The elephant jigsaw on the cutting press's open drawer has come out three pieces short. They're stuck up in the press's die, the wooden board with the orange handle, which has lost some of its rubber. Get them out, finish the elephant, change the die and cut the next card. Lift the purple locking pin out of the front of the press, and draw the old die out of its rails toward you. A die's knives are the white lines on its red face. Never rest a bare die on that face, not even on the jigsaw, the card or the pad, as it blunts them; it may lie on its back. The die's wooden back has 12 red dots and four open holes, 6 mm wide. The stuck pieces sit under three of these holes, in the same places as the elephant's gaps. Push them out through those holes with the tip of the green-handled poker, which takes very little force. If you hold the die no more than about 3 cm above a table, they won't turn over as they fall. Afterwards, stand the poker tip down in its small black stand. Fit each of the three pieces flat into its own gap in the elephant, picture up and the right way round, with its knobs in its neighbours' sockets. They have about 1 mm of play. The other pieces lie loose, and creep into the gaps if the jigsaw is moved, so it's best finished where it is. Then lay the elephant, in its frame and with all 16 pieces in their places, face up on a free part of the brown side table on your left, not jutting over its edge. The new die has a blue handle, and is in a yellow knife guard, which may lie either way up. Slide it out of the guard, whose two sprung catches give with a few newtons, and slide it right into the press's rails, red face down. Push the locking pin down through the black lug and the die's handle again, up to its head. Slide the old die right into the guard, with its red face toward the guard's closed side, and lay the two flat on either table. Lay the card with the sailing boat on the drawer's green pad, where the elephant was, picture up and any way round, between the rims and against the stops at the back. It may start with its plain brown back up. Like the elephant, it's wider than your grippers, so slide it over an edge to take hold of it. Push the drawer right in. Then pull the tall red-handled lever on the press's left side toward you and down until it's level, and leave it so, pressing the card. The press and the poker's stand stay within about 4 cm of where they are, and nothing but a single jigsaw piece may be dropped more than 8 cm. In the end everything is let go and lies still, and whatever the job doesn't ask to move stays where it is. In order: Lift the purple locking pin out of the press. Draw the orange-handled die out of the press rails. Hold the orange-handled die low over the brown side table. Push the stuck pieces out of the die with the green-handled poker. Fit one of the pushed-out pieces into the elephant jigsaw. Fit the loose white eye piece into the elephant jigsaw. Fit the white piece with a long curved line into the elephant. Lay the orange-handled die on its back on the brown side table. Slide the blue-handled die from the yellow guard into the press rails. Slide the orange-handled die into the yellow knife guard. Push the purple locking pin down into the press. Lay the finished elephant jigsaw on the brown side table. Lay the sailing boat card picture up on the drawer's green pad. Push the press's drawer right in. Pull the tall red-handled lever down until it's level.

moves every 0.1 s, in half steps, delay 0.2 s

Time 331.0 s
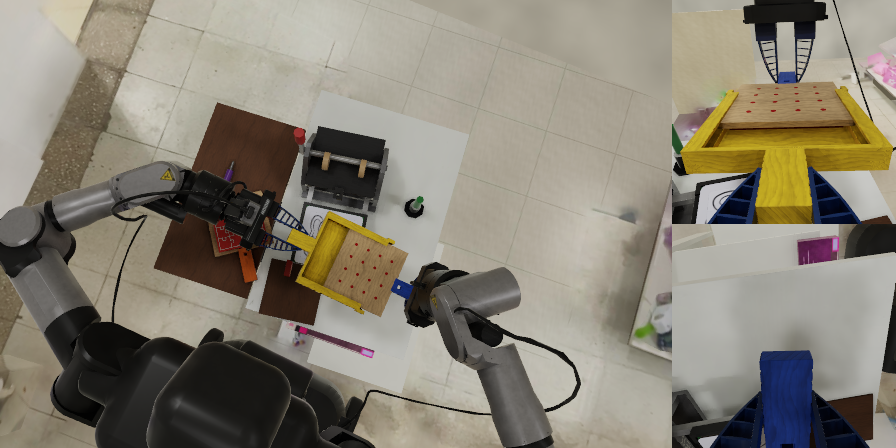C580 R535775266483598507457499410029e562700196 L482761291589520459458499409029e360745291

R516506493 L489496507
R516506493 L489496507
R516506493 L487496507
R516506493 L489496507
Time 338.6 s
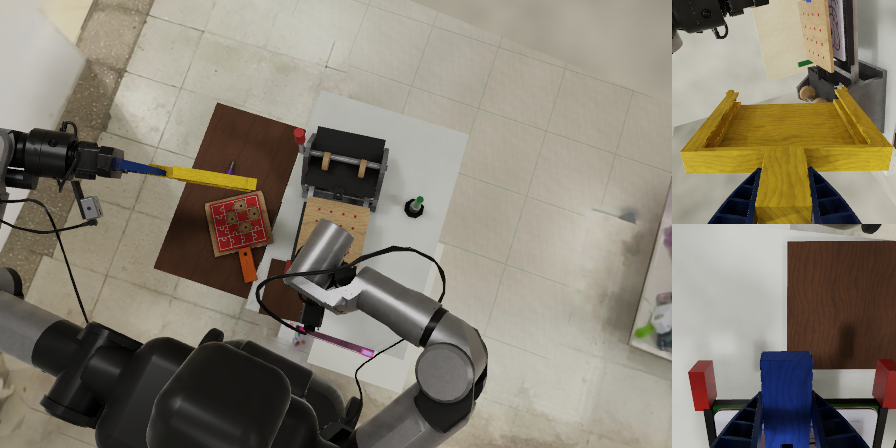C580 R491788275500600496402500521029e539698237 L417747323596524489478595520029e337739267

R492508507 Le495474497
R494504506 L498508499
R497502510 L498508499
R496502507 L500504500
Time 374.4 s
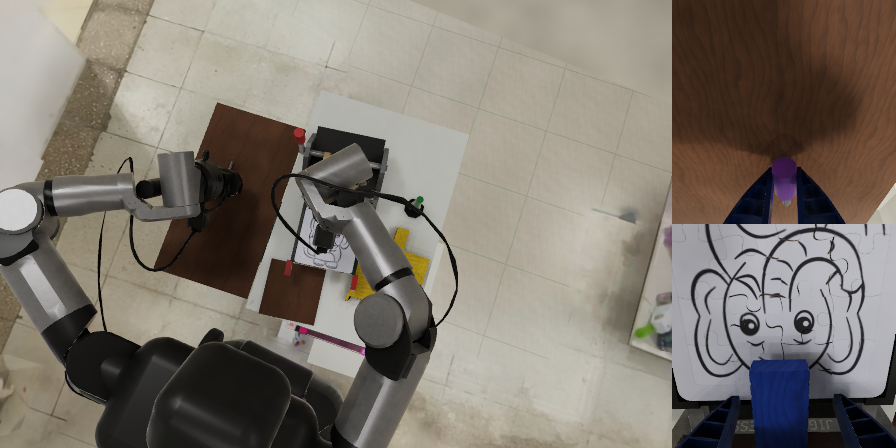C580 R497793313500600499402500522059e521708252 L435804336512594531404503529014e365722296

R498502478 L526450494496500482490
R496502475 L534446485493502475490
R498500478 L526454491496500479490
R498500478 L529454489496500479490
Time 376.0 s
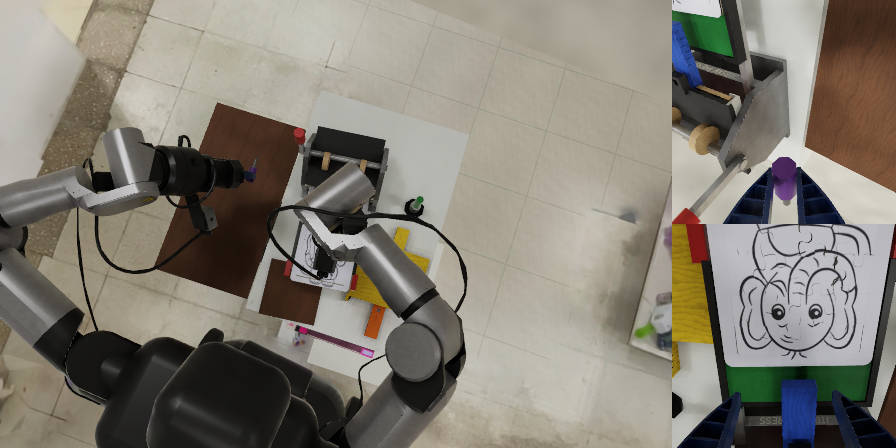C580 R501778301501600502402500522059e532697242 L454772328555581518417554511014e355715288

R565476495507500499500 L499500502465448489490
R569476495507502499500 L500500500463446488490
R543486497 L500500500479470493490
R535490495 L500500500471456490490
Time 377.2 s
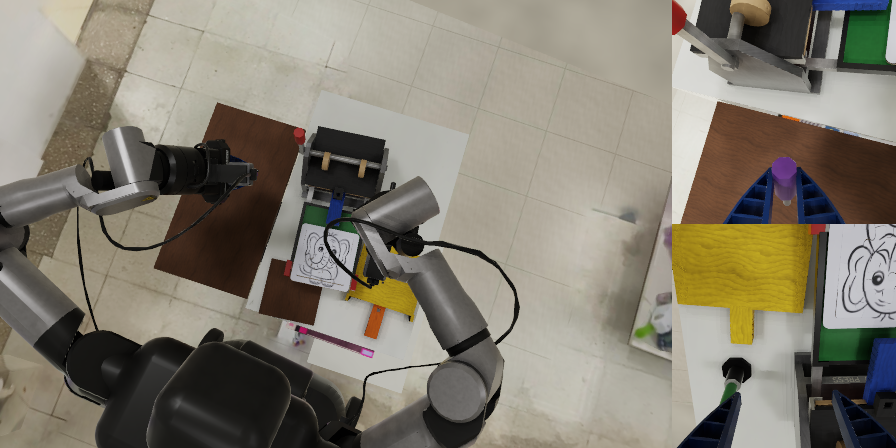C580 R521770299502600508402500522059e543695231 L455771328557580517501521402014e356716289

L565502486493500475490
L555504488493502480490
L556506486493502480490
L565506486490500476490
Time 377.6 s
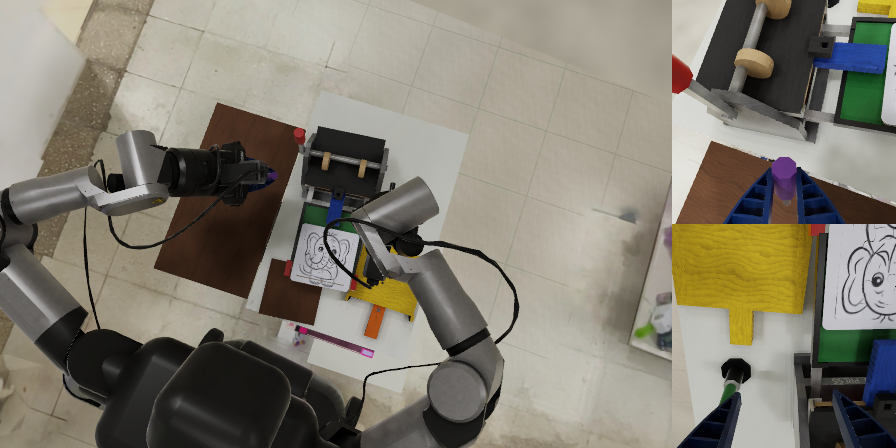C580 R521770299502600508402500522059e543695231 L467771326570570514503516401014e358720291

L554506487493502480490
L553506488493502480490
L564504488491500474490
L555506488491500479490
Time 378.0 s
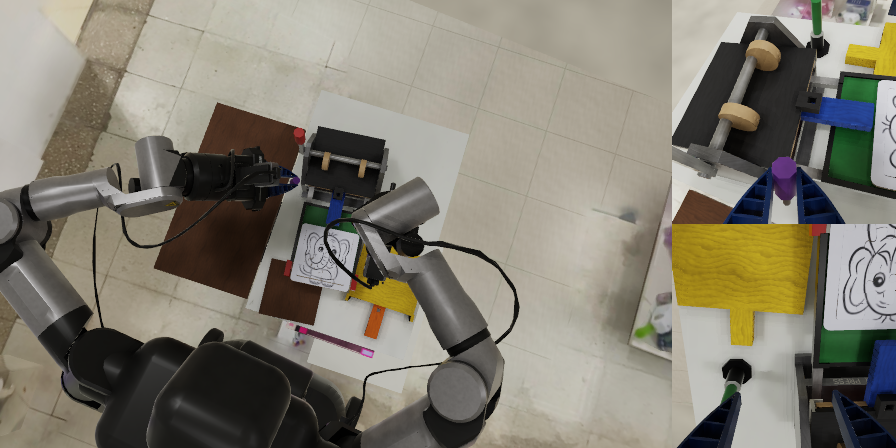C580 R521770299502600508403500522059e544695231 L480770324581558510505511401014e362725294

L547508490493500484490e521546512
L546504492494500483490e522546510
L540502490495502484490
L531502494497500489490
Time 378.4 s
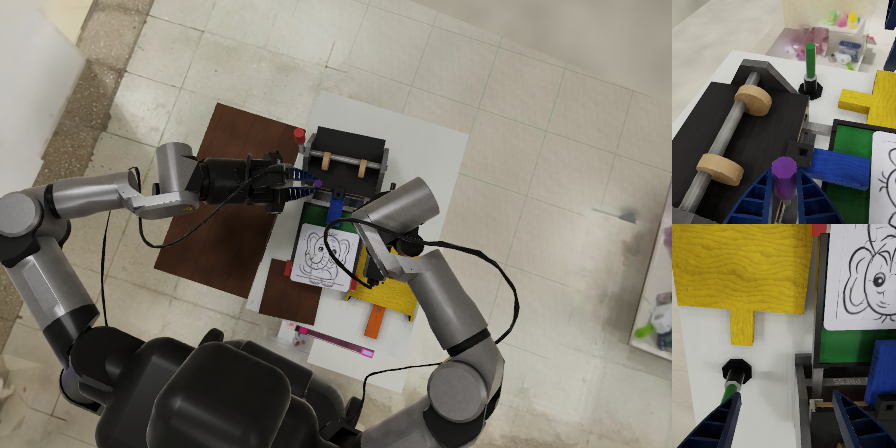C580 R521770299502600508403500522059e544695231 L491771321589546508506504400014e366733297

L525504496496500491490
L514504496
L510504499498500496490
L514500499498500495490
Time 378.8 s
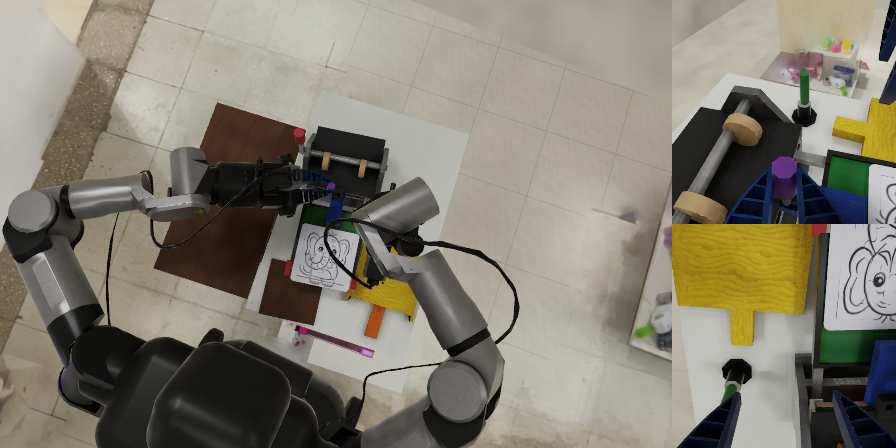C580 R521770299502600508403500522059e544695231 L496771320591540506506502400014e369737298

L515502497498500495490
L515504497498500495490
L514504496498500495490
L514504496498500496490
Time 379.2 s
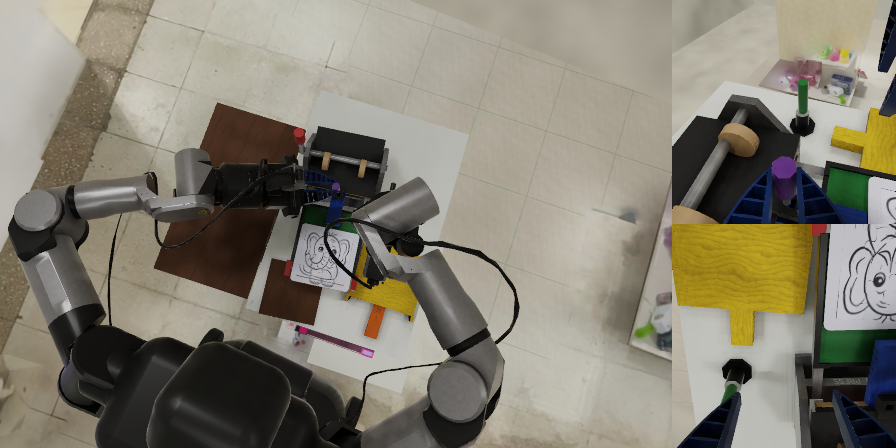C580 R521770299502600508403500522059e544695231 L499770320593536506506501400014e370739298

L508504498
L503504499
hold
hold
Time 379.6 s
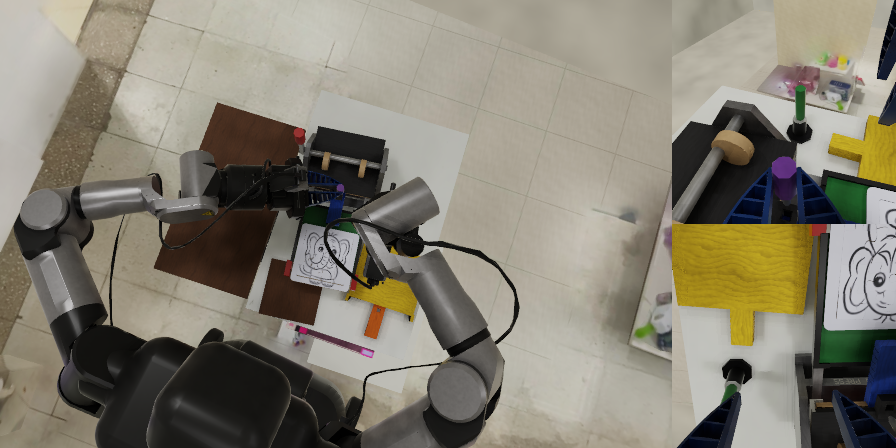C580 R521770299502600508403500522059e544695231 L500771319594535506506500400014e371741298

L497504501
L495508502
L493508501
L492508502
L495504502
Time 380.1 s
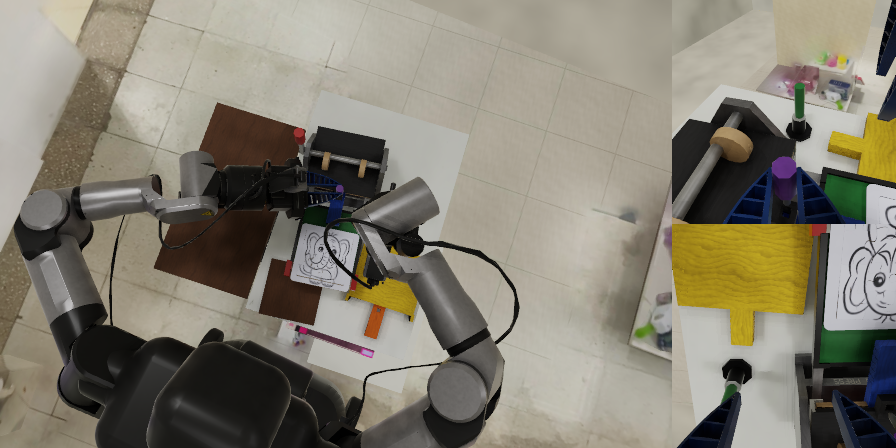C580 R521770299502600508403500522059e544695231 L500772319594535505506500400014e371741298

hold
L500504500
L500510500
L500514500
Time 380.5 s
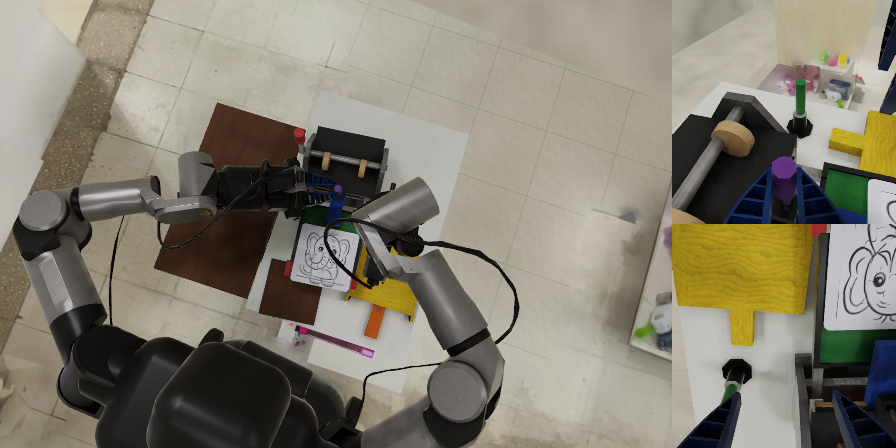C580 R521770299502600508403500522059e544695231 L499773319594535506506500400014e370742298

L500516500
L500516500
L501518498
L498520499
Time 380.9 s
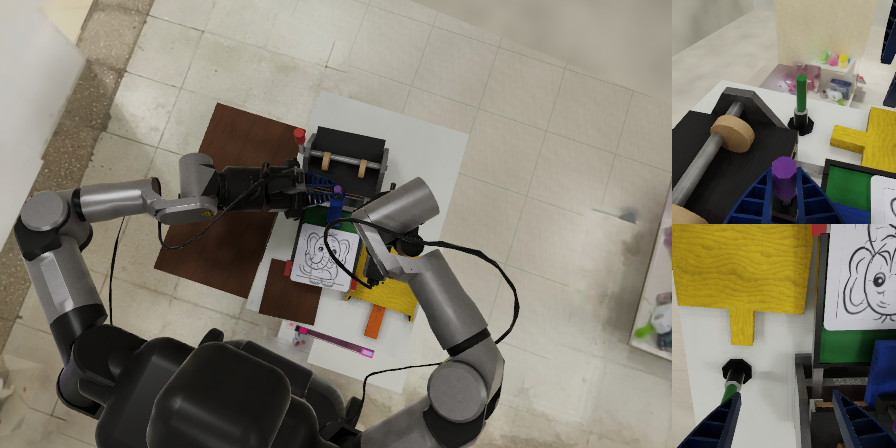C580 R521770299502600508403500522059e544695231 L499775319594534506506500400014e370743297

L498518499
L500518500
L500520500
L500518500
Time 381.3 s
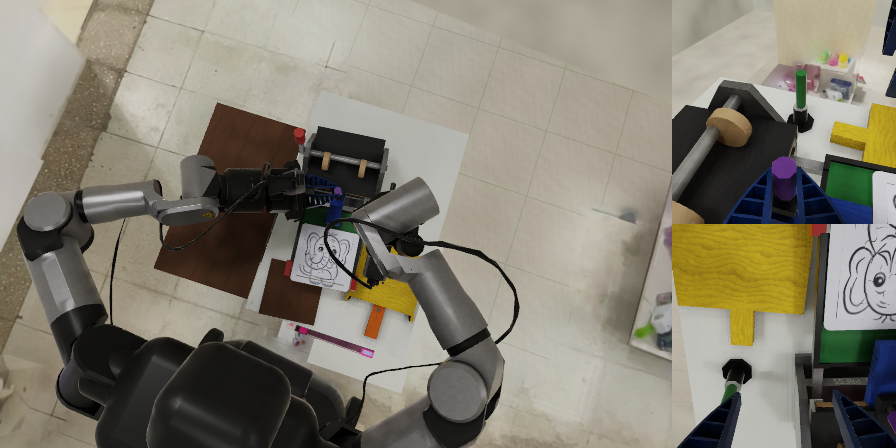C580 R521770299502600508403500522059e544695231 L499778319594534506506500400014e371744297

L500518500
L500512500
L498508499
L498506499
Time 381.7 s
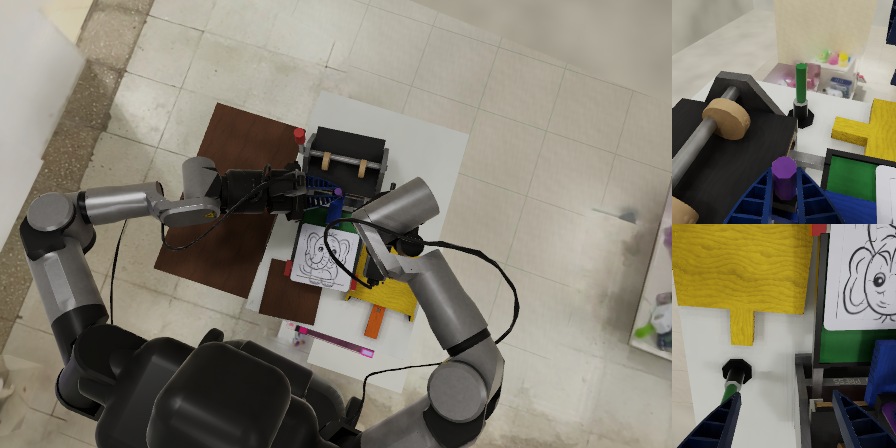C580 R521770299502600508403500522059e544695231 L499780319594534506506500400014e371746297

L500506500
L500506500
L498506499
L498506499
L500506500
L500506500500500500526
L498506499500500500526
L498506499497500501519
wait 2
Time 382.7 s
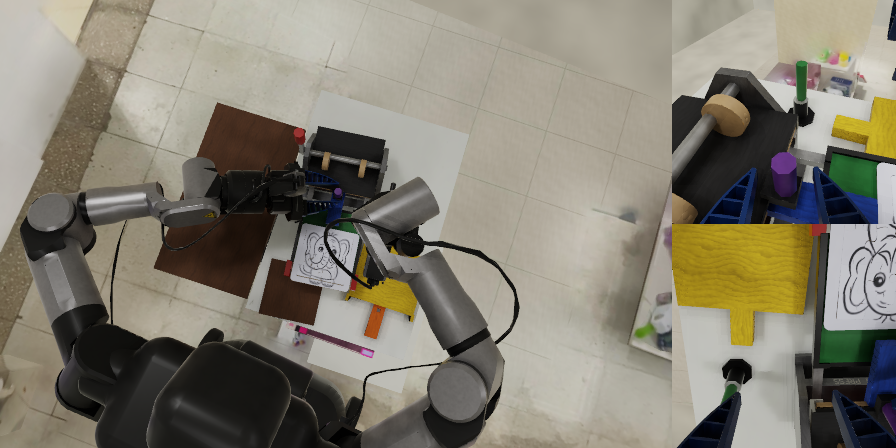C580 R521770299502600508403500522059e544695231 L499781319594534505506500400039e371746297

hold
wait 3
L493498501501500494500
L485494498502500488500
L463490484499500481500
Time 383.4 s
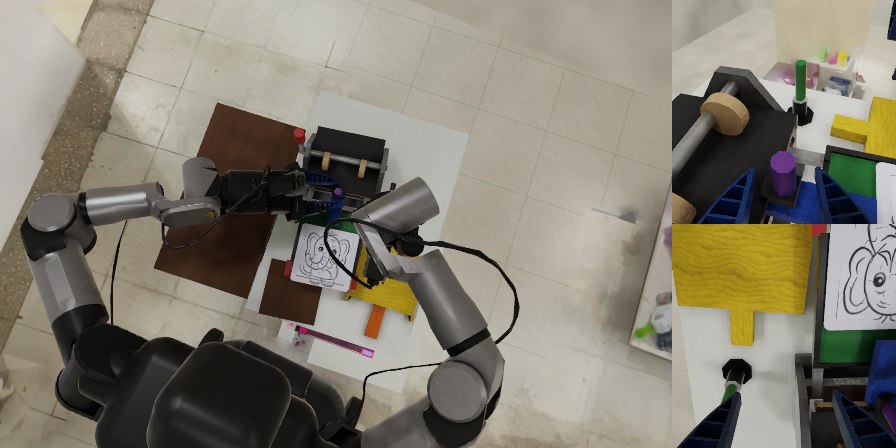C580 R521770299502600508403500522059e544695231 L499780320594533505505501400039e369749295

L448486470498504476500
L444494461496504479500
L447494456495504484500
L451494449498506487500
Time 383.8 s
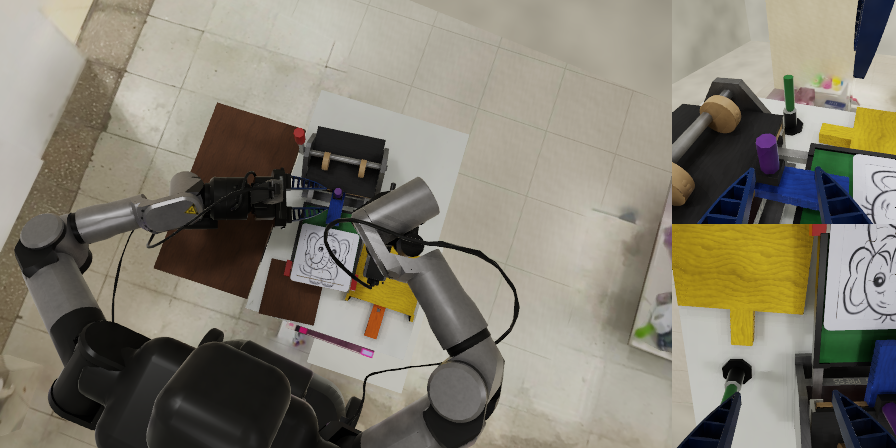C580 R521770299502600508403500522059e544695231 L490778314598518503503501400039e361759285

L451494449497506489500
L452496447499508490500
L456496452499506490500
L464496461498504492500
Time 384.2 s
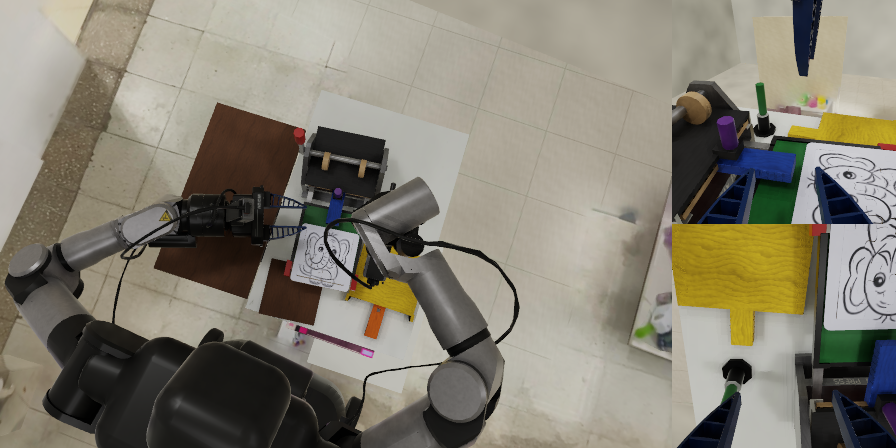C580 R521770299502600508403500522059e544695231 L480777303599510497497500400039e353767272

L470496467499504493500e488522452
L485498482473500499500e493508475
L495500497446498502500
L498498499425498503500
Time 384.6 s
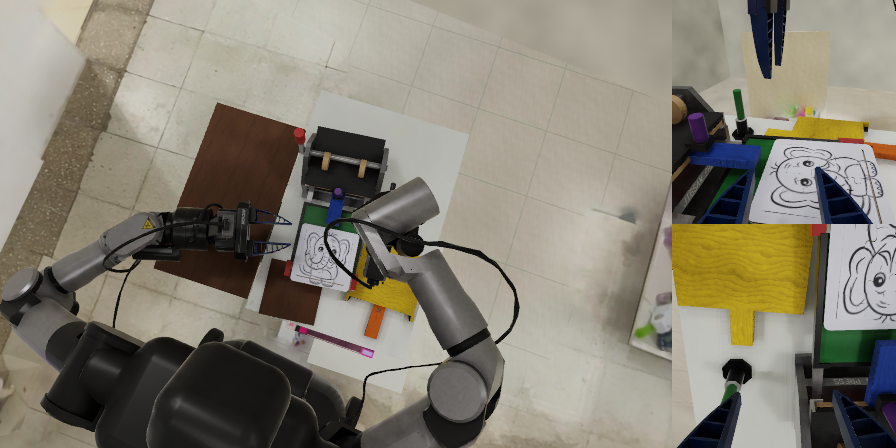C580 R521770299502600508403500522059e544695231 L474776296600505494495491401039e350770264

L500502500408496508500
L501504498404496508500
L501502498404496508500
L501502498420496508500
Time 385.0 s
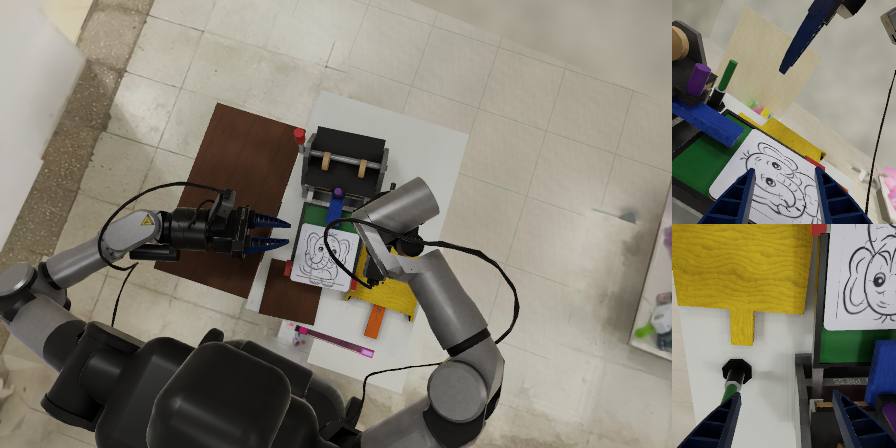C580 R521770299502600508403500522059e544695231 L474775296600504494499431428039e348766267

L501502498439498507500e500488509
L498506487465496501483e495506488
L495506484490492497483
L488516464486484497490
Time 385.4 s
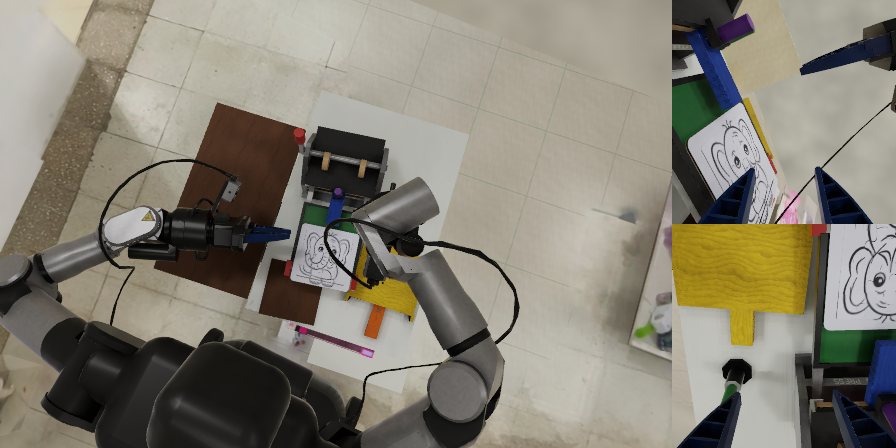C580 R521770299502600508403500522059e544695231 L474776296600505495503406466031e346763267

L484522452480478495500
L479530440476476493500
L478530437476474493500
L487518463484484496500
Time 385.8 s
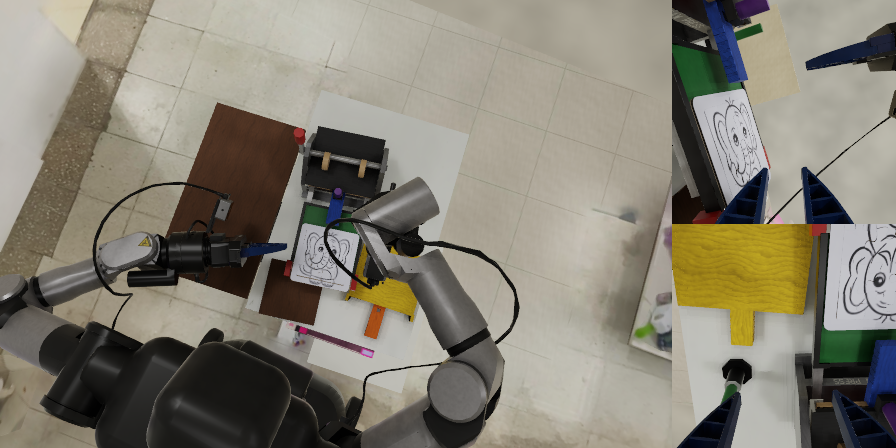C580 R521770299502600508403500522059e544695231 L471780287600501509503402478022e343766254

L487518463484484496500
L484520454484480496500
L488518461483484497500
L492520473488488498500
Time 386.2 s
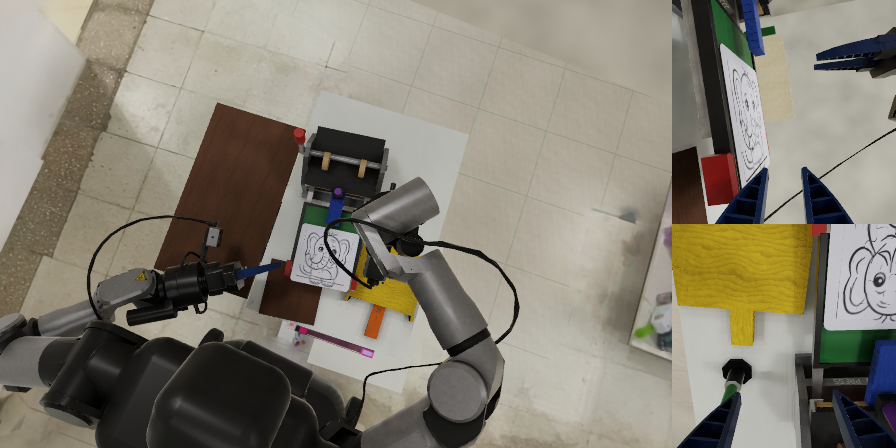C580 R521770299502600508403500522060e544695231 L467785278597500523502400490022e342770235

L494522474490488497500
L493522475490490497500
L497512485492494498500
L499514493
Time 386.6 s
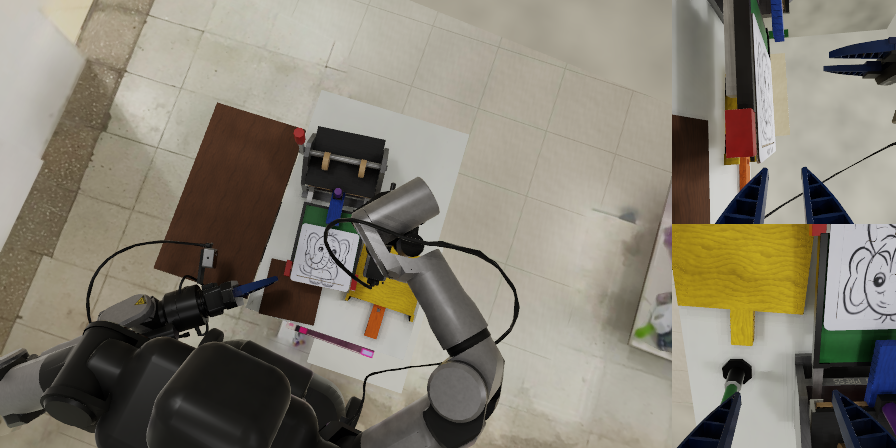C580 R521770299502600508403500522060e544695231 L466788273595500531500400498022e344771221

L502516497
L502516497
L504514498500498500500e514508480
L504510498e513508482
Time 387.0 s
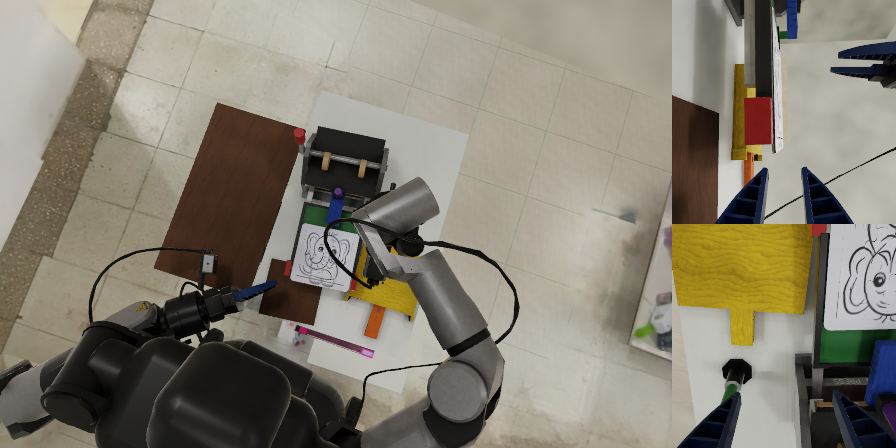C580 R521770299502600508403500522060e544695231 L466791272595500532500400500022e346771216

L502510501
L502512501
L502508501
hold
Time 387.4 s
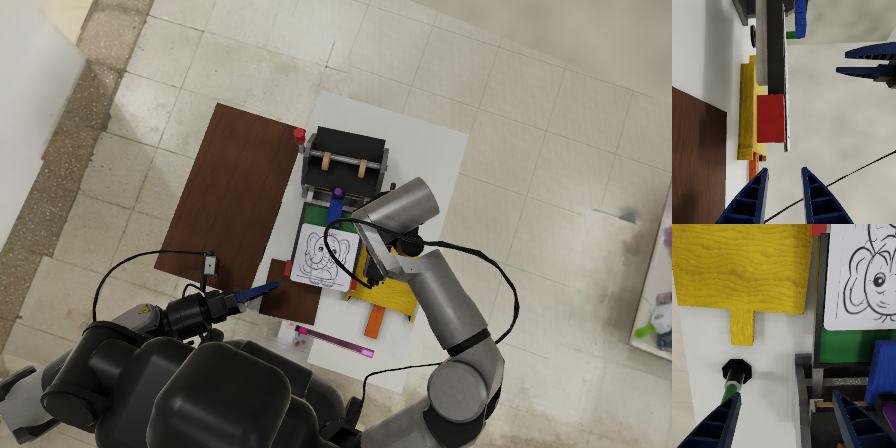C580 R521770299502600508403500522060e544695231 L466794272594500533500400500022e347773214

hold
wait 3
L506498501
L512498502
L524496507
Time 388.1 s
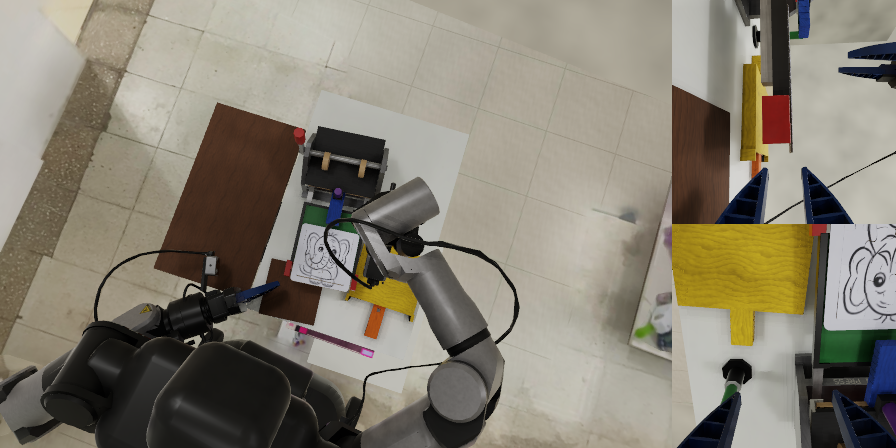C580 R521770299502600508403500522060e544695231 L467794272594500533500400500022e348774215

L530494508
L523494504
L519496504
L518500505
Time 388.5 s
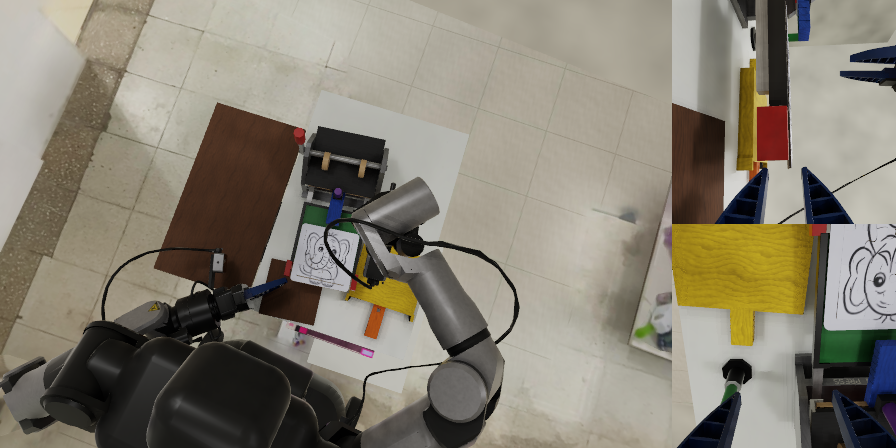C580 R521770299502600508403500522060e544695231 L472793274594500534500400500022e349777219

L517500503
L512500502
L511500501
L512502502
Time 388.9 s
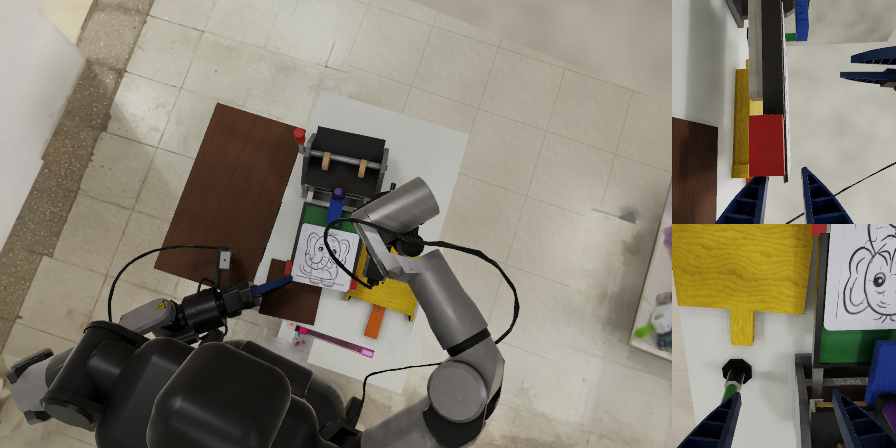C580 R521770299502600508403500522060e544695231 L475793275594500533500400500022e351779223

L514502503
L508502502
L503502499497500501495
L501500498497500501495
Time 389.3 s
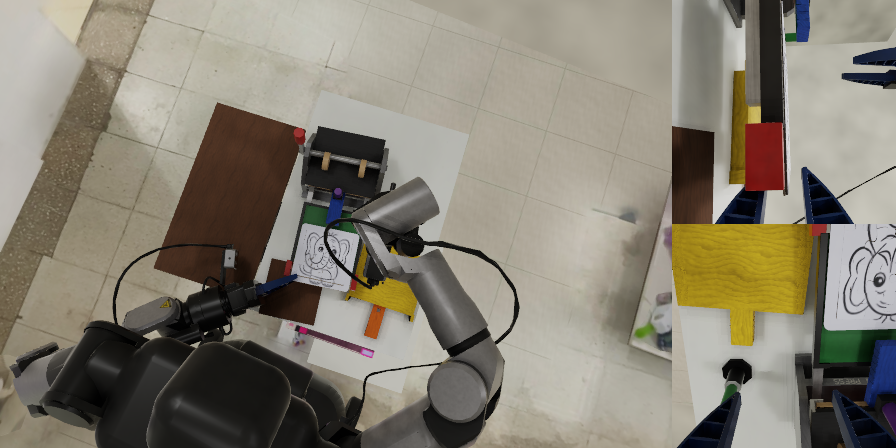C580 R521770299502600508403500522060e544695231 L477793276594500533500400499022e351780226

L501498498500502500495
L501500498500500500495
L498502499498500499495
L498502499498500499495
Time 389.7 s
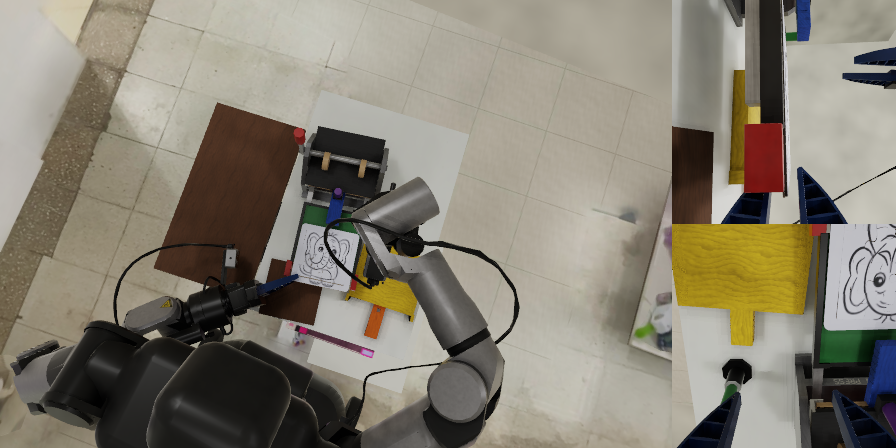C580 R521770299502600508403500522060e544695231 L477793276594500533500400500014e351781226

L497502501500500500495
L500502500500500500495
L499502502499500502495
hold
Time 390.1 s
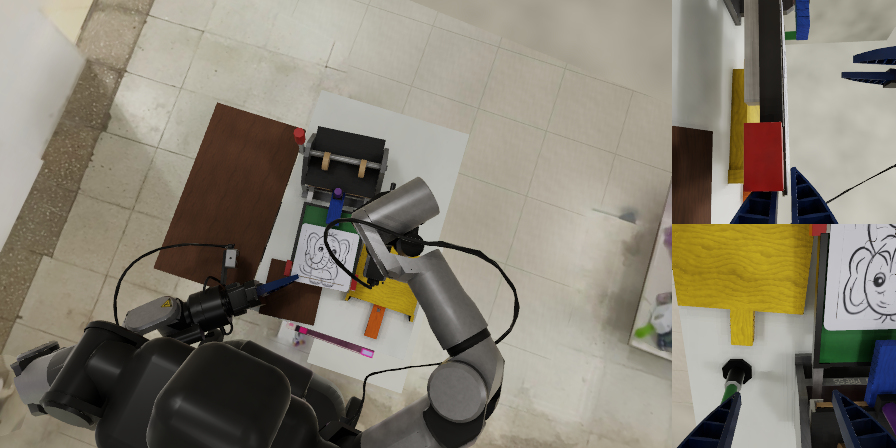C580 R521770299502600508403500522060e544695231 L477793275594500533500400500004e352781226

hold
hold
hold
L499502497498500499509
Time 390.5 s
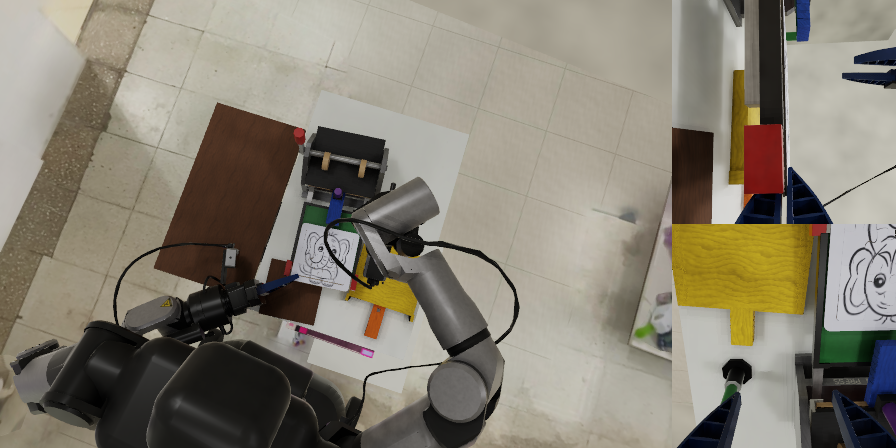C580 R521770299502600508403500522060e544695231 L477793276594500533500400500003e351780227

hold
hold
hold
hold
hold
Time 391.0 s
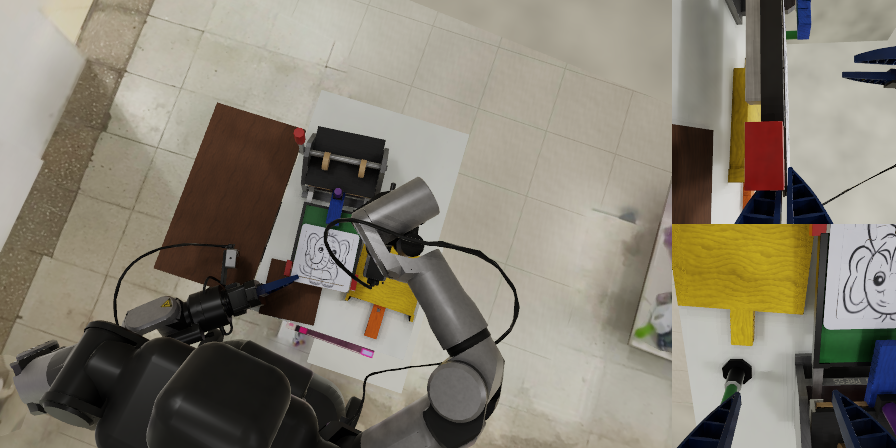C580 R521770299502600508403500522060e544695231 L477793275595500533500400501003e351780226

L499498502500498500490
L499496502
L499490502
L500486500
L493482496
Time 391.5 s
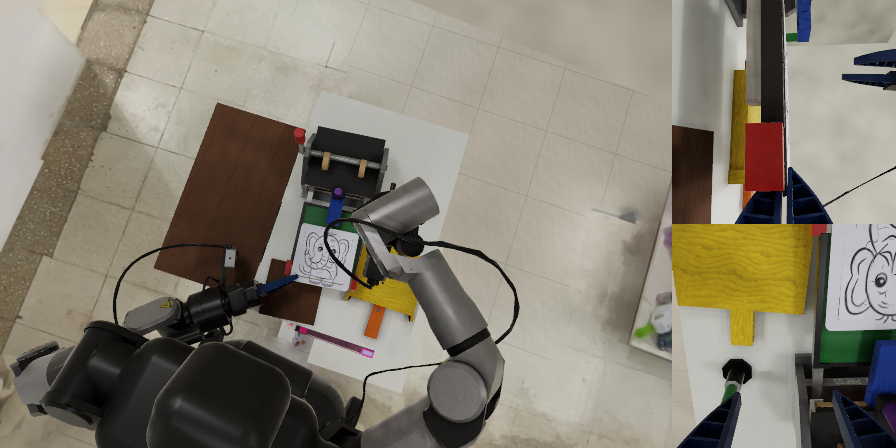C580 R521770299502600508403500522060e544695231 L477793276594500534500400501003e351780226

L485482494
L467488493
L453490494502502501498
L441492503502504501498
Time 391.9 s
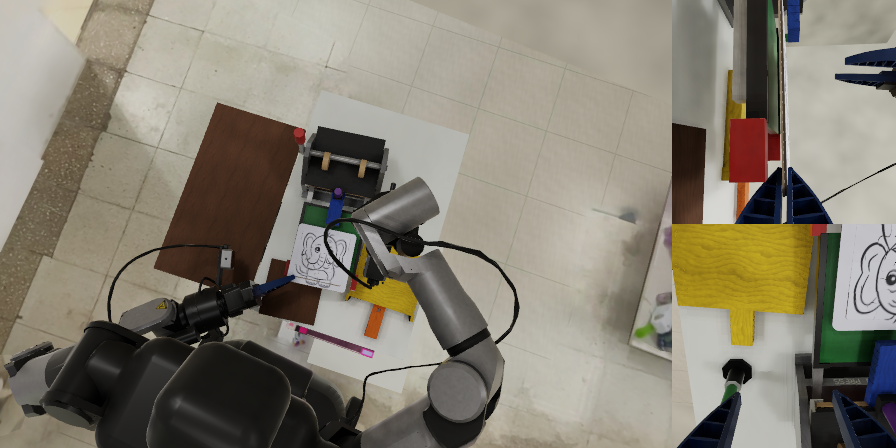C580 R521770299502600508403500522060e544695231 L473790275594500533499400501003e348776224

L432492510500506500498
L456496509
L458500518501502503498
L446496527500506500498
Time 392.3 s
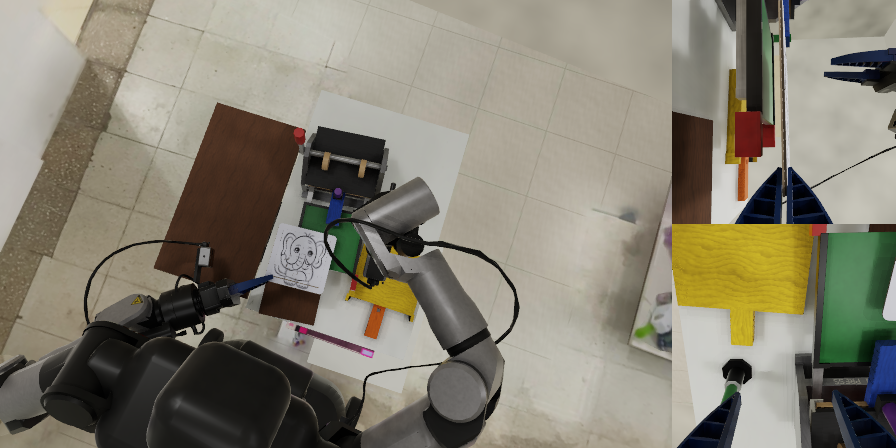C580 R521770299502600508403500522060e544695231 L462789276595500531500400501003e343769220

L454500525
L457502531e495490497
L451502541
L454502545
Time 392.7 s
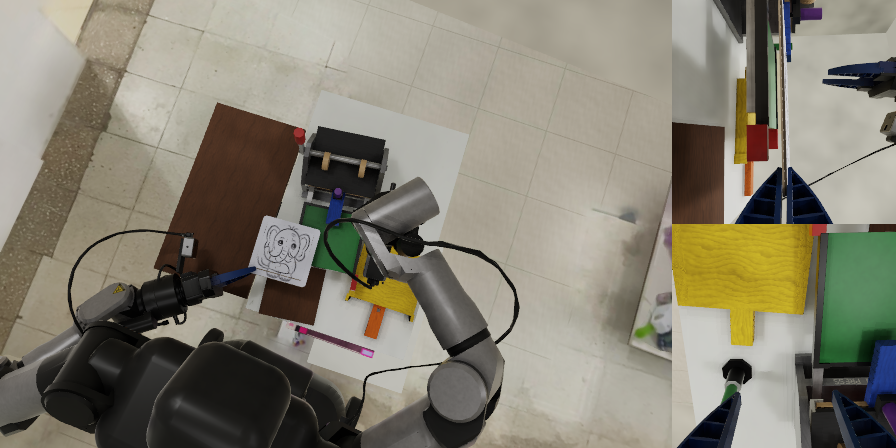C580 R521770299502600508403500522060e544695231 L452788281596500528500400501003e340765220

L458500543502502501498
L453500547
L456500546
L456500546
